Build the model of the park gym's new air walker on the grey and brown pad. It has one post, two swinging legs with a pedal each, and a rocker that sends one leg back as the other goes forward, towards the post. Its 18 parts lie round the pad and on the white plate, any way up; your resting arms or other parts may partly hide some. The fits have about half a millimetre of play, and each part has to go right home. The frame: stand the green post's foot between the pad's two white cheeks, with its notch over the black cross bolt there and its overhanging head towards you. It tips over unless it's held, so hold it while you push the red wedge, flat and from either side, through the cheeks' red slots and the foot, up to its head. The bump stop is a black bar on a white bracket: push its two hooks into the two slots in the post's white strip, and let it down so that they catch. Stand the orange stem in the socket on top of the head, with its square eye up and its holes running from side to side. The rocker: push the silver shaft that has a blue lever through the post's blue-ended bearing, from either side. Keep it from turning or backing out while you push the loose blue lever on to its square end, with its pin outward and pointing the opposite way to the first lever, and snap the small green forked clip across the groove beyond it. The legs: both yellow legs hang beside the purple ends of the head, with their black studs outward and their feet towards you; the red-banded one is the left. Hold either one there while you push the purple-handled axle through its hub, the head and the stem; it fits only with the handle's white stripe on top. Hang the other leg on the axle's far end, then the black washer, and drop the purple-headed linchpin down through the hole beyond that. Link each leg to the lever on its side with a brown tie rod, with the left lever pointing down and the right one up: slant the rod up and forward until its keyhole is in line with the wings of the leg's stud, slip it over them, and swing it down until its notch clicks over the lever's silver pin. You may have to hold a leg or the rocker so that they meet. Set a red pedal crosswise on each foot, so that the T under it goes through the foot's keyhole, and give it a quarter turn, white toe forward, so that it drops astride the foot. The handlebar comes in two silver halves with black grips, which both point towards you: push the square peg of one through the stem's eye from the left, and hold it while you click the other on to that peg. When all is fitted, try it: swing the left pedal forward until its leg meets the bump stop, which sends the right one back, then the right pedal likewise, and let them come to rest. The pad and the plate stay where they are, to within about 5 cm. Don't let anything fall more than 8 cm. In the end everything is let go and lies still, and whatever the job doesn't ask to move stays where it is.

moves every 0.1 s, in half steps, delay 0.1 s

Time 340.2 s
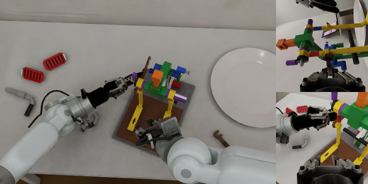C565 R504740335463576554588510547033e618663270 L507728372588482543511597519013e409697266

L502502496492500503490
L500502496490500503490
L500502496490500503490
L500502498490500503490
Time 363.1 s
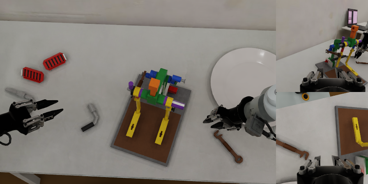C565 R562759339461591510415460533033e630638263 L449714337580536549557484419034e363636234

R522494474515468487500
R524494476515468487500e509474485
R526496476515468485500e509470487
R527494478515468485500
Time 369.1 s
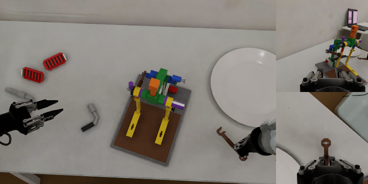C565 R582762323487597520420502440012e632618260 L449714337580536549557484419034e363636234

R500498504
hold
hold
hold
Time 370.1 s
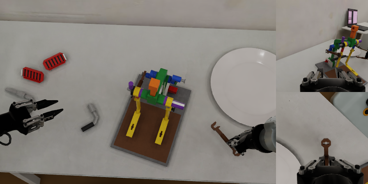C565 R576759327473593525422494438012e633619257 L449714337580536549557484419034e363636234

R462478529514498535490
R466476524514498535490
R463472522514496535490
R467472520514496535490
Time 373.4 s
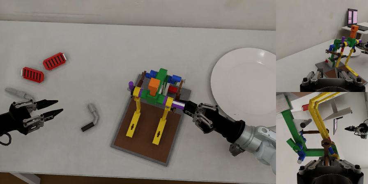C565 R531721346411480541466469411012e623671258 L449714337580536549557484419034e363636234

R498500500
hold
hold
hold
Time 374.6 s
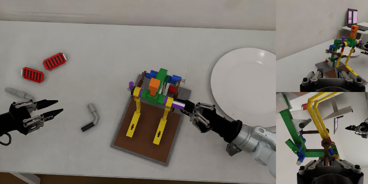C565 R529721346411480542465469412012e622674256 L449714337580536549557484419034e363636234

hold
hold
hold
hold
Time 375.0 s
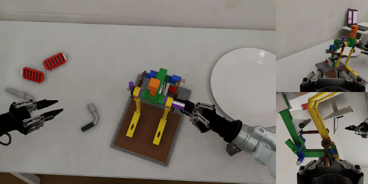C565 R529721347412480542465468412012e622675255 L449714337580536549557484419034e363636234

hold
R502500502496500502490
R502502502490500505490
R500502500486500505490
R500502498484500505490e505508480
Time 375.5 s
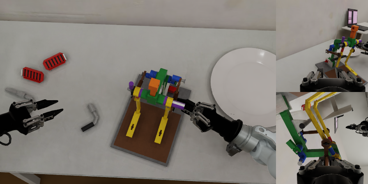C565 R529721347412480543466464413012e622675255 L449714337580536549557484419034e363636234

R502502498484500505490e505510478
R504502500484500505490
R502502500484500505490
R502502502486500505490
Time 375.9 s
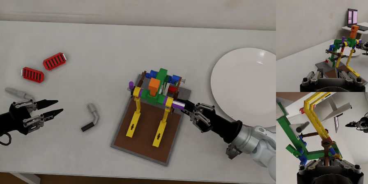C565 R529722347412482545467454417012e623676252 L449714337580536549557484419034e363636234

R502504500486500505490
R500504498484500505490
R500504496484500505490e505504484
R502504496484500505490e505504486
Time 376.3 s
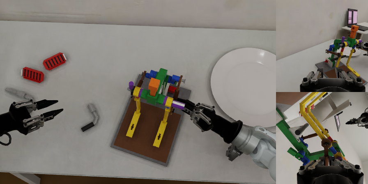C565 R529722348413484547469445422012e624675251 L449714337580536549557484419034e363636234

R504504500484500507490
R502504500484500505490
R500504498486500505490
R502502498486500505490
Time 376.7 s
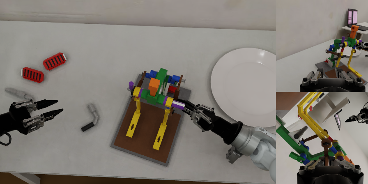C565 R530723348414485548471436429012e624675250 L449714337580536549557484419034e363636234

R500504498484500505490
R500504498484500505490
R500504496484500507490
R502506496484500507490
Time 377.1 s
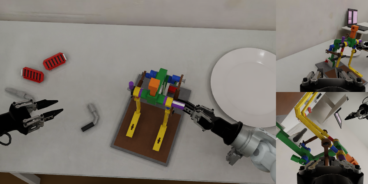C565 R530724348414487550473428436012e625674249 L449714337580536549557484419034e363636234

R500506496484500505490
R500506498484500505490
R500504498486500505490
R500506498486500505490
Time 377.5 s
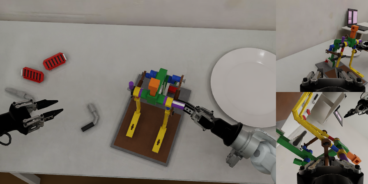C565 R530725348415489551476421444012e626674248 L449714337580536549557484419034e363636234

R500506498484498505490
R500506498484498505490
R502504500486500505490
R500504500486500505490
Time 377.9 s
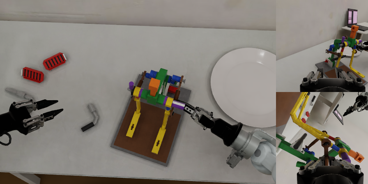C565 R530726348415492552479415452012e626673248 L449714337580536549557484419034e363636234

R500502498492500503490
hold
hold
hold
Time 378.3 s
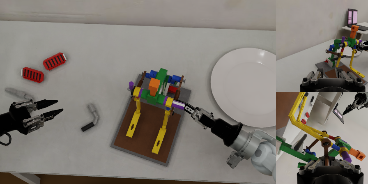C565 R530726348415493553480413455012e627673247 L449714337580536549557484419034e363636234

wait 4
R500502500496500502490
hold
R498504500496500502490
R498504500494500502490
R500504500492500503490
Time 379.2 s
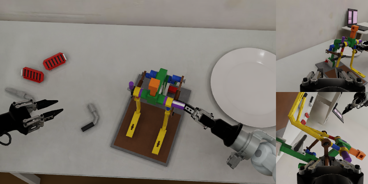C565 R530726348415493553481411458012e627673247 L449714337580536549557484419034e363636234

R500502500494500502490
R500502502494500502490
R500502502494500502490
R500502500494500502490
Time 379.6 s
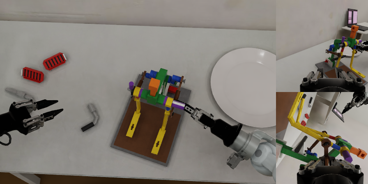C565 R530727348415494553482410461012e627673247 L449714337580536549557484419034e363636234

hold
R500502500494500502490
R500502502492500503490
hold
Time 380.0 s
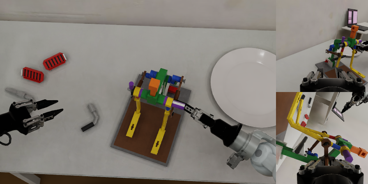C565 R530727348416494553484408464012e627673247 L449714337580536549557484419034e363636234

hold
hold
hold
R502502500
R502502500498500502490
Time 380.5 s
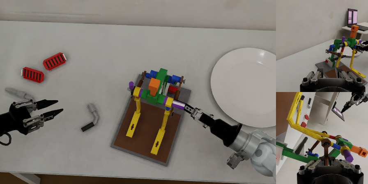C565 R530727348416495553484407466012e627672247 L449714337580536549557484419034e363636234

R500502502496500502490
hold
R498502500496500500490
R498502500494500502490
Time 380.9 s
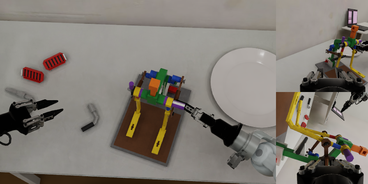C565 R530727348416495554485407467013e627672247 L449714337580536549557484419034e363636234

R500502500494500502490
hold
R500502500496500502490
R500502500494500502490
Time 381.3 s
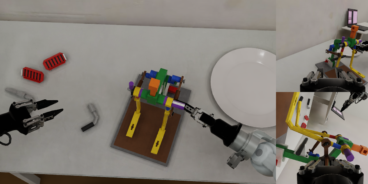C565 R530728349416496554486406470013e627672247 L449714337580536549557484419034e363636234

R500504500494500500490
R500504500494500500490
R502502500494500502490
R500502500494500502490
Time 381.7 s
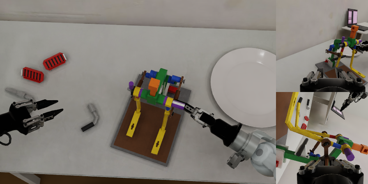C565 R530728349416496554487405473013e628672247 L449714337580536549557484419034e363636234

R500504500
R500502500494500502490
R500502500494500502490
R500502500494500502490
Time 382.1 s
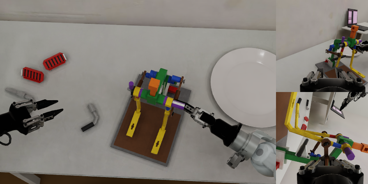C565 R530728349416497554488404476013e628672247 L449714337580536549557484419034e363636234

R500502500
R500504500494500502490
hold
hold
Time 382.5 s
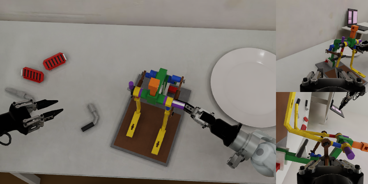C565 R530728349416497554489403478013e628672247 L449714337580536549557484419034e363636234

hold
R500504500
hold
hold
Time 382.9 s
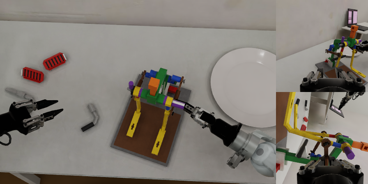C565 R530728349416497554490403479012e628672247 L449714337580536549557484419034e363636234

hold
hold
R500502498500500498523
R500502498500500498523
R500498500500500500519
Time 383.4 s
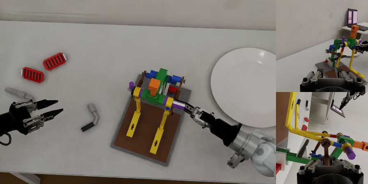C565 R530729349416499554489403480022e628672247 L449714337580536549557484419034e363636234

R500492502502500502506
R500492502
R500496502
hold
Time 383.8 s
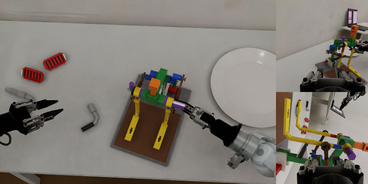C565 R530729348416498554489403479034e628672246 L449714337580536549557484419034e363636234

hold
R510498495
R519500489
R527502484
R525504482
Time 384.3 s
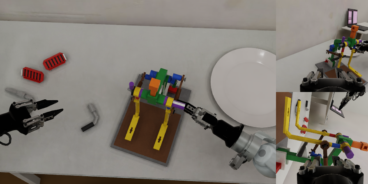C565 R532728348416497554489403478034e628671246 L449714337580536549557484419034e363636234

R521504485
R515506485
R509504489
R509504489
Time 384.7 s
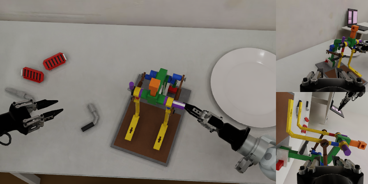C565 R536729345416498554489403478034e630670244 L449714337580536549557484419034e363636234

R511502489
R513504487
R511506489
R505504492
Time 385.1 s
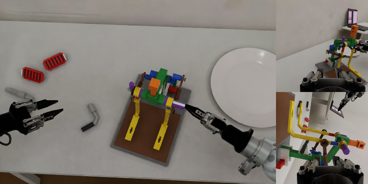C565 R538728344416497554489403478034e631669243 L449714337580536549557484419034e363636234

R504504496
R502504496
R500504496
R500504496
R500504496
hold
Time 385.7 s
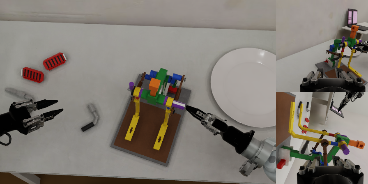C565 R539729343416498554489403479034e631669242 L449714337580536549557484419034e363636234

hold
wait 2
R504498498494502502500 L487514513496496504500
R508496495486504507500 L474528526494490506500
R510496495481506509500 L463538541493486511500
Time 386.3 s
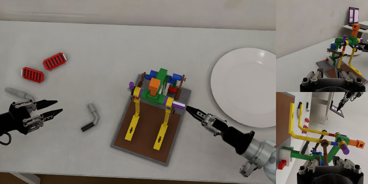C565 R539729343416498555490402482034e631668242 L448716339578538550559484421034e363636234

R510496495479506509500 L457544543489484513500
R508494495481506509500 L459538543491486513500
R508492495481506511500 L459538543491486513500
R508494495481506511500 L457540545491484513500
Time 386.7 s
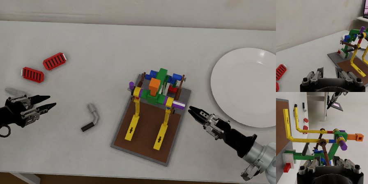C565 R541728342419501558497400497034e633665239 L440724346569548554568483428034e363640236

R510494495479508511500 L455542545491482513500
R506496498486504507500 L470524528495490508500
R504494496488504507500 L472524530495490508540
R508494499483506509500 L460534539491486511540
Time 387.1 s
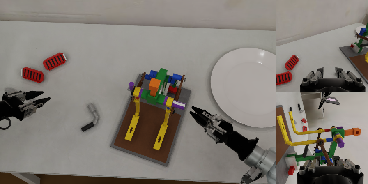C565 R542727341421502562504400509034e635663236 L433731353560556557576485436040e364644239

R508492495479506511500 L457542545491484513540
R506494498488504507500 L470524532495490508525
R506494496488504507500 L472524530495490508514
R508496495481506509500 L460534539491486513505
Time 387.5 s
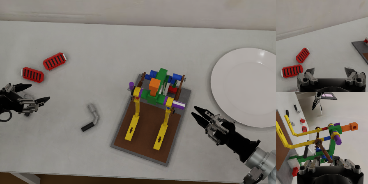C565 R543727340423505564511403520034e636660234 L426738360550564558582487444086e366648243

R508494495479506511500 L455542545489484513500
R504494496488504507500 L470522530495490508500
R506496496486504507500 L468524530495490510500
R508496495481504509500 L460536539491488513500
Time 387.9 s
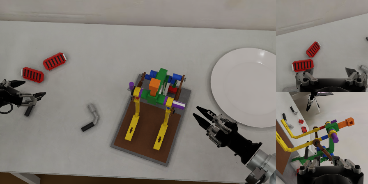C565 R545726340425508566518407531034e638658232 L419745366540571558587490452089e368653248

R510492495479506511500 L457542547489484513500
R506492498488504507500 L468526530493488509500
R504494496486504507500 L468524528493490511500e514504533
R508494495479506511500 L456536537489488515500e521508547
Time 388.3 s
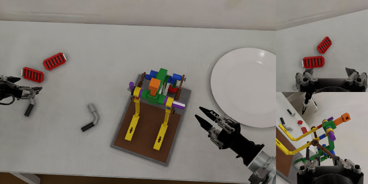C565 R546725339427511568525413542034e639655230 L413751373529577556591494460089e372658254

R508490493481504511500 L462534539491488515500
R512490493479506513500 L466526530493488513500
R514492493471508518500 L472520524491490511500
R513490489469508518500 L485510515494494504500
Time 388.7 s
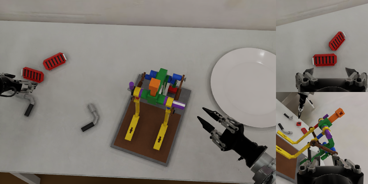C565 R548724337429516569536424554034e640651228 L406758379518583552595500468089e375660262

R513488489469510518500 L493502509e501482516
R513488489469510518500 L492502501e497476510
R513490489469508518500 L492500501
R517488489469508518500 L494500500
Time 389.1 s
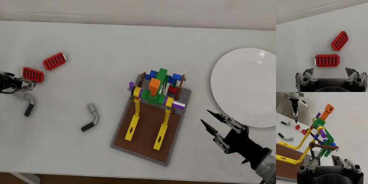C565 R550723335431522569549445567034e642645224 L405759380516584551595500469089e377658265

R517488491471510520500 L496498500
R517486491471510520500
R515488489469508520500 Le499482508
R517484491471508518500 Le499478510
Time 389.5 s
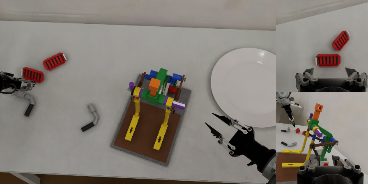C565 R554722332432528568561469573034e643640221 L405759380516584551595500469089e376658265

R518486493471508518500
R517486491473508520500
R518486493477508518500
R512490495483506511500
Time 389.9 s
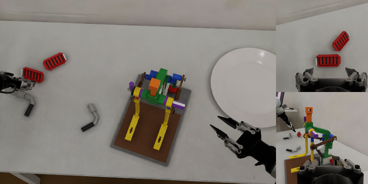C565 R557720330432533565568494573034e643635217 L405758380516584551595501469089e376656266

R510488495485504511500 Le499482510
R508488493485504513500 Le499480512
R512490497485506511500
R510492497487504509500
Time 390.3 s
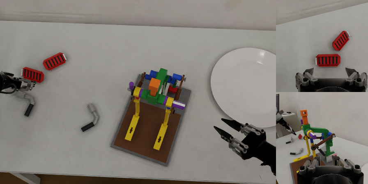C565 R559719328431535564570510570034e643633215 L405758380516584551595501469089e376654267

R508490497489504509500
R504492500494502506500
R500494502
R500494504
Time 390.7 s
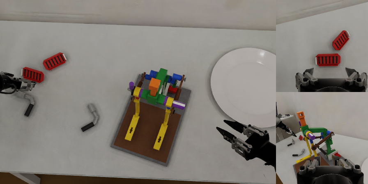C565 R560718327431536563571518568034e643631214 L405758380516584551595501469089e376653267

R500496504
R500496504
R500496504
R498496502
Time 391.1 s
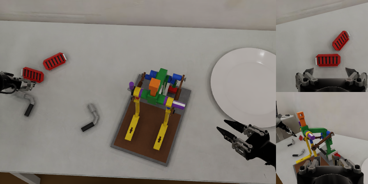C565 R560718328431536563571518568034e643631214 L405758380516584551595501469089e376653268

hold
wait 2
L503512516502500500500
L506522528504500498500
L505520520
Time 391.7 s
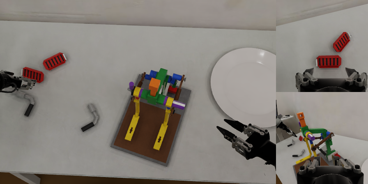C565 R560718328431536563571518568034e643631214 L405759382516584552595500469089e377654269

L497520512
L499520516
L505522516
L503520512502500500500e513498519
